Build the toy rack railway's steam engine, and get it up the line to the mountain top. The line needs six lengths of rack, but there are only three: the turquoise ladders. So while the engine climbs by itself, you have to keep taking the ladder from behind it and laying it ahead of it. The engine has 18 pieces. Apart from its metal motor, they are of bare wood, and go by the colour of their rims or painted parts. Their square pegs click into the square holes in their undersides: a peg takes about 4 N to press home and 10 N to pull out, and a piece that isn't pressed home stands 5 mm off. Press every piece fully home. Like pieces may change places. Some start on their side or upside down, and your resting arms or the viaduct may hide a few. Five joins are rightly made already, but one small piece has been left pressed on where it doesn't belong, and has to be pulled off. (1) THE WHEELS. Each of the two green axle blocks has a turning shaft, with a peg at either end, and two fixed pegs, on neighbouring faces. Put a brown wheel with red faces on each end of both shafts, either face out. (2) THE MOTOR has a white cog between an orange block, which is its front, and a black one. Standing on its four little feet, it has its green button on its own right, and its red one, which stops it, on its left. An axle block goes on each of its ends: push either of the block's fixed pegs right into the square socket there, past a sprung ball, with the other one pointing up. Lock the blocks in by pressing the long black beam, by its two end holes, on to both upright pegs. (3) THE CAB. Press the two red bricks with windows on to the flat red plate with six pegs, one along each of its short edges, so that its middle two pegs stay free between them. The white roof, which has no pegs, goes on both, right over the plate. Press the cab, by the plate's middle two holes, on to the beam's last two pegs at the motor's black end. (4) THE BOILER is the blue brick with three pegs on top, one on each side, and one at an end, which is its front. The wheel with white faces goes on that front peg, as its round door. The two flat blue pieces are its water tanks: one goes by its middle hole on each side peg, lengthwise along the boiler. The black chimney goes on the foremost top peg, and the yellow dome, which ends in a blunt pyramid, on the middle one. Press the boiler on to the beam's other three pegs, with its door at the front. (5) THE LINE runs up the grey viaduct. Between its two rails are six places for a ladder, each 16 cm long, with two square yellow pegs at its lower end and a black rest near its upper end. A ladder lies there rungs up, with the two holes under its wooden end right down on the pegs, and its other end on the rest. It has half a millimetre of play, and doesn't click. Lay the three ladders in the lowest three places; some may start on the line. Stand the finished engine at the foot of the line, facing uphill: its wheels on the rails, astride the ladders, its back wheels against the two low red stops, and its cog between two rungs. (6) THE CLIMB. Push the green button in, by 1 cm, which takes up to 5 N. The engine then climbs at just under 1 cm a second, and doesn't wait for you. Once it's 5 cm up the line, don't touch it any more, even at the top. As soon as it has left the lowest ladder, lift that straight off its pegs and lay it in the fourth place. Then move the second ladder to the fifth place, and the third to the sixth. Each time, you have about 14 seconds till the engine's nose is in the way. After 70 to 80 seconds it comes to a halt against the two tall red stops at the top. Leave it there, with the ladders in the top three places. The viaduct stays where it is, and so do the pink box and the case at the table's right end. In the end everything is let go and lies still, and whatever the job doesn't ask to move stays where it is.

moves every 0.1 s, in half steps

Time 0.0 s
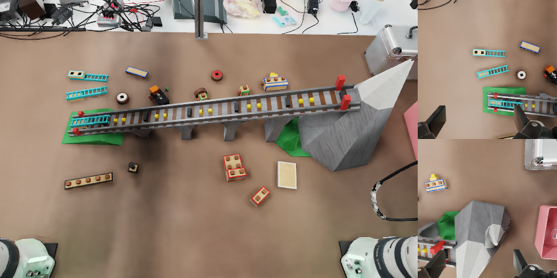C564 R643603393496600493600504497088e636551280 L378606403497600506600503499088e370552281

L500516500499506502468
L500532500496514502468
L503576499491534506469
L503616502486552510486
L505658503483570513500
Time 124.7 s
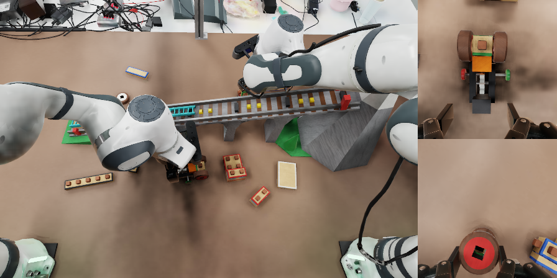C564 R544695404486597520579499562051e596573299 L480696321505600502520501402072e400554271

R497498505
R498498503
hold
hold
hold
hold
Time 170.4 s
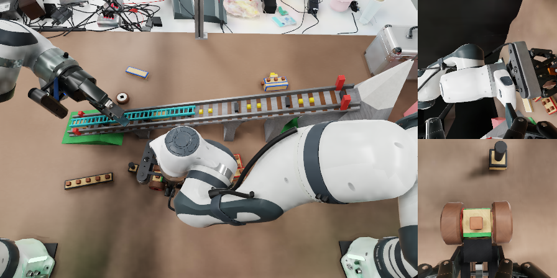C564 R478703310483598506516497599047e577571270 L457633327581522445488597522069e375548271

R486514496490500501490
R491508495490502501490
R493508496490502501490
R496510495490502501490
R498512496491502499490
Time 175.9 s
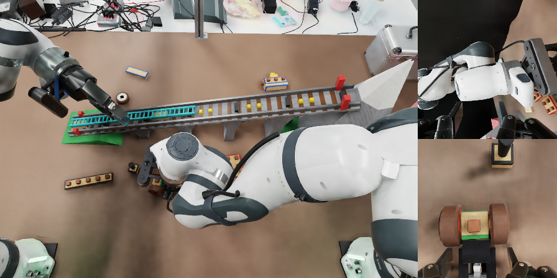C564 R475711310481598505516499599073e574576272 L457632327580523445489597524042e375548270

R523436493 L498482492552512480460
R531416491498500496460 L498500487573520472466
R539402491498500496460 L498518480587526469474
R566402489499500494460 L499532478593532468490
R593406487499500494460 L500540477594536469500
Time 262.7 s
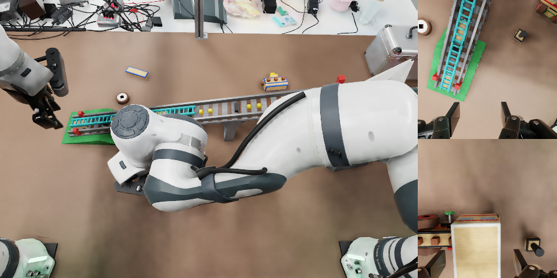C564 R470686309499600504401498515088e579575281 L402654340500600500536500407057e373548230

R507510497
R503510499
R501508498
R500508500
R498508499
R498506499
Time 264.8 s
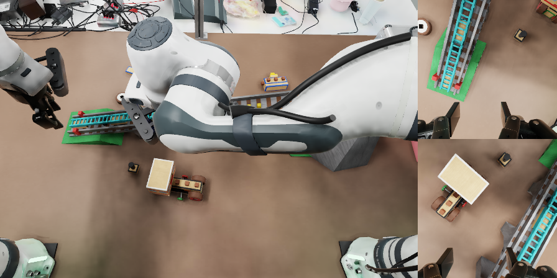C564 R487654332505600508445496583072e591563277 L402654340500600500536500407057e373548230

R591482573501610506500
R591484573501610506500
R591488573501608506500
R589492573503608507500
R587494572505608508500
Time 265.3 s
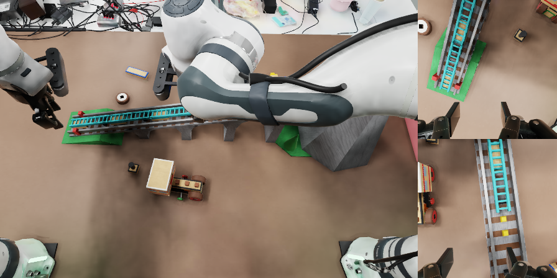C564 R504654351510599509517489598072e595561279 L402654340500600500536500407057e373548230

R587498572505610508500
R584500573506610509500
R584504573506610509500
R583506575506608509500
R580512575508608510500
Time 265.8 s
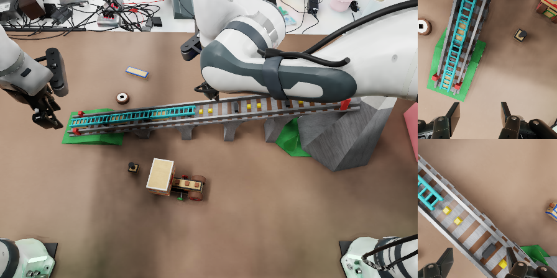C564 R519655366514599509571484569072e598561282 L402654340500600500536500407057e373548230

R578516579509608508500
R573524583511608509500e492516521
R570528585512608507500
R566530590515608507500
R557532594517608506500
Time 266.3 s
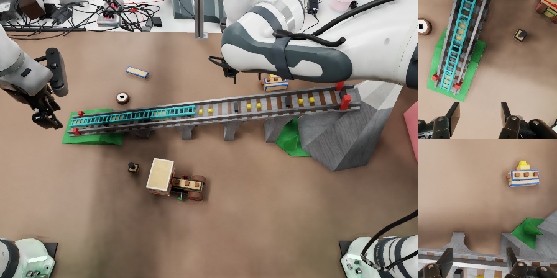C564 R539659383519598507598481500072e597564287 L402654340500600500536500407057e373548230

R553534596519608507500
R554538599519606507500
R557544601522606506500
R560548605523606505500
R561556606523606505500
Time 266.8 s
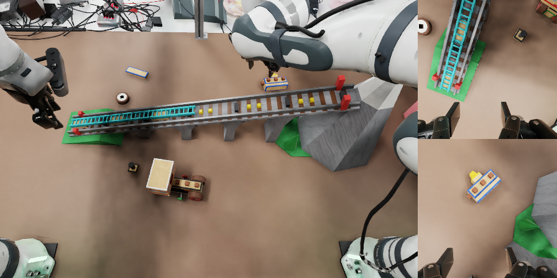C564 R552666397524597505580484442072e594570293 L402654340500600500536500407057e373548230

R562564609525606506500
R559578607525602506500
R557590606526598504500
R541594589521578504500
R528594573517558503500
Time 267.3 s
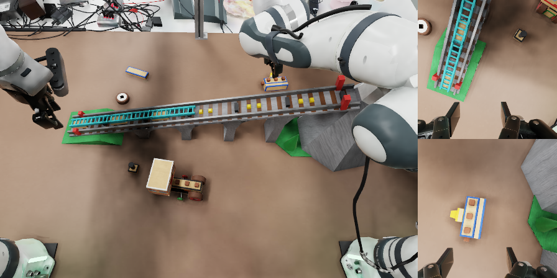C564 R567683413528596502526495404072e590583304 L402654340500600500536500407057e373548230

R510572553511536505500
R497550538509522505500
R490520527507512507500
R489502521507508507500
R491492518505506508500
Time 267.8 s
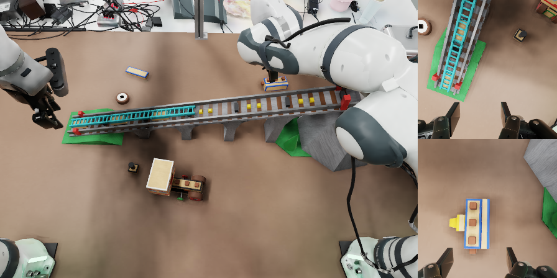C564 R568692417529596502516497401072e589591308 L402654340500600500536500407057e373548230

R492490516505506508500
R493492515505506508500
R496494514503506507500
R497494512504504505500
R498498508
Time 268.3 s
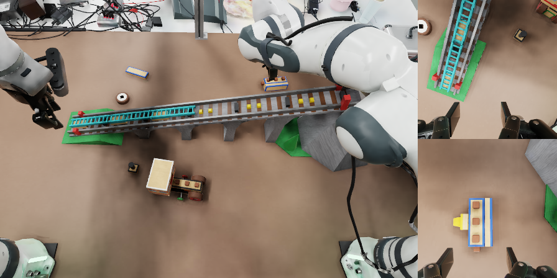C564 R567691419526596503514499401072e589591308 L402654340500600500536500407057e373548230

R497500505
hold
hold
hold
R504518500
R507534500
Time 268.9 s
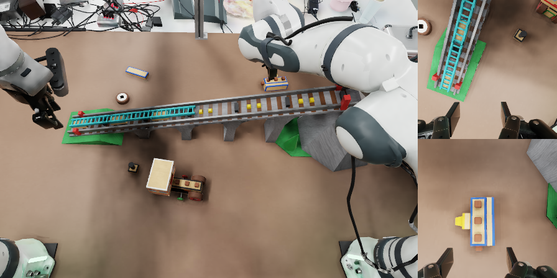C564 R567692419526597504514500401072e589591308 L402654340500600500536500407057e373548230

R514554499
R519570500
R524574499
R524572499
R520556498
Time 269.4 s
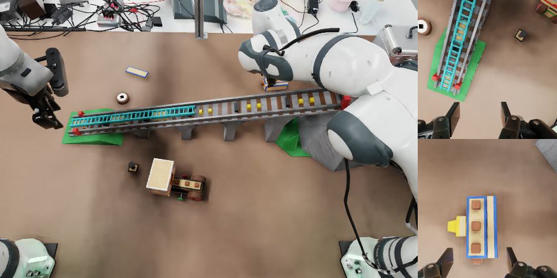C564 R570704420527596505514501401072e587596310 L402654340500600500536500407057e373548230

R515542498
R510526495
R506516494
R504508493
R502506492
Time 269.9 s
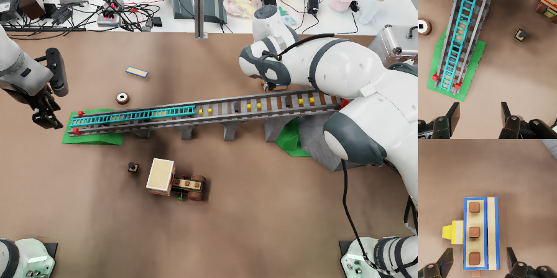C564 R571709420527596505514501401072e587598311 L402654340500600500536500407057e373548230

R502504492
R502504492
R502504492
R502506492
R502504492496500502460
R501502494496500502460
R500498496498498503460
R499496497499498502460
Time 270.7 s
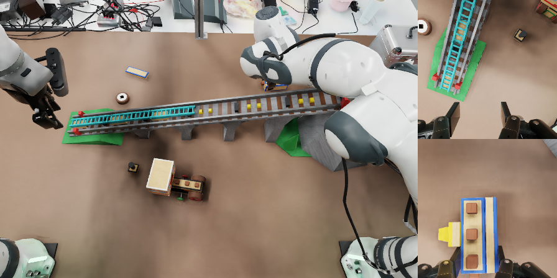C564 R572710420526596504513500401048e588599312 L402654340500600500536500407057e373548230

R498494496499498502460
R498496496499498502460
R499496497500498500460
R501496498
R501496498
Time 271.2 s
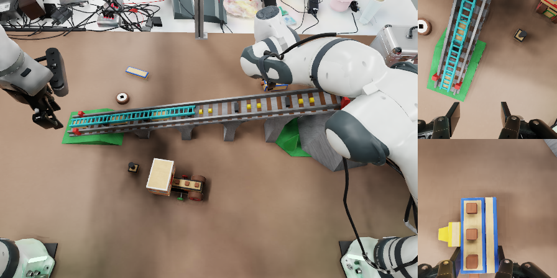C564 R572710420526597504514500401048e588598312 L402654340500600500536500407057e373548230

R501496498
hold
hold
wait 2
R500490500 L515496507495494497500
R500480500 L528492512491488492500
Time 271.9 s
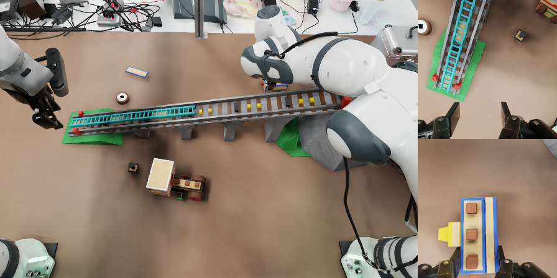C564 R572709420525597504514500401048e588597311 L402653340501600500536500407057e373548231

R500460500 L568480530480470483500
R503442499 L604470552469456474500
R496428491498494499490 L642464578455440465500
R493418481497488501490 L667464598445432459500
R471408459500468507490 L680468611438428455500
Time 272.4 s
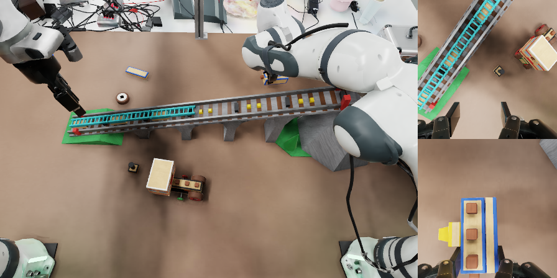C564 R569699420522597506518502402048e590591309 L423644345524596486559474424057e374546243

R451400439502452513490 L682472617437426454500
R425390416505432522490 L679472617437426454500
R408382398507418528490 L678468615437426454500
R402376388507412530490 L676464611437426454500
R403374384507408530490 L678462607437428454500
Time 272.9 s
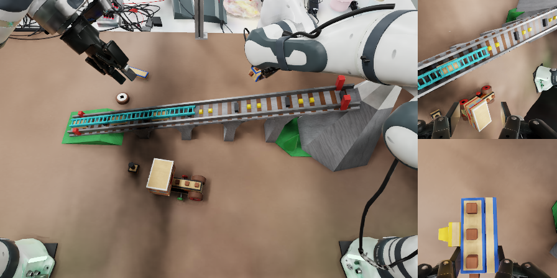C564 R551679407500599515560512421048e596571296 L456635362563573475568432473057e377548270

R402374388508408533490 L671466603439430458500
R401376394507408535490 L667470603443432460500
R401378401507410537490 L644480591450440467500
R403378410507410537490 L622486580456448473500
R405384418508414536490 L585496564467462482500
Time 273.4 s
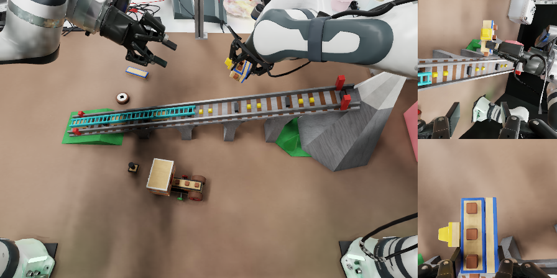C564 R529655386469595510590532471048e608557283 L483627375587548485550415519057e380553282

R407388422505418534490 L559502553475472487500
R420406432504430528490 L533508542484482492500
R430418445501440524490 L518514535488488497500
R450440471501458517490 L513516532489492498500
R462456489499472513490 L512518531491492499500
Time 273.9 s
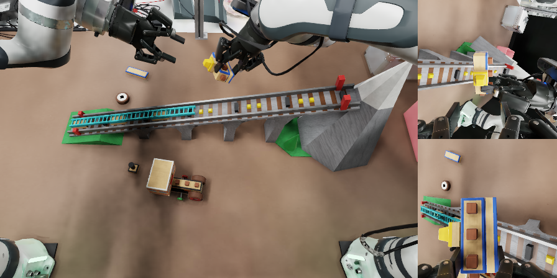C564 R516640372454589498588546511048e613553278 L487625377589543488545415527057e382554283

R477472502498484508490 L512518531491494499500
R486482510496492507490 L511520528491494499500
R492486514495498504490 L510518525494494499500
R492488516495500504490 L508512517
R492490516495500504490 L504504509
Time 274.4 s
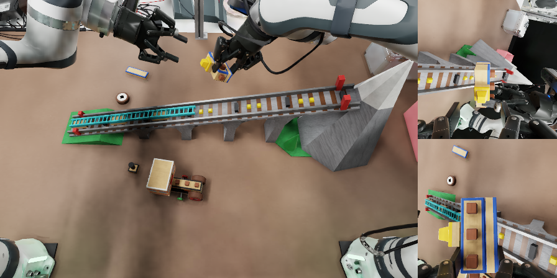C564 R514638371452588496587548515048e613553278 L489628381590543490544415531057e382555287

R491490515495500504490
R492492516 L496494500
R492496514 L495494497
R491502511 L496496495
R492506505 L497498493
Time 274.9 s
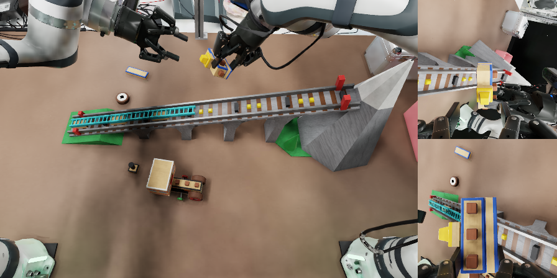C564 R514637373451587495586549514048e612554279 L489628382590542490543415531057e382556287

R494506501 L497498493
L497498493
L497498493
R504496498 L497498493
R504496498 L497500493
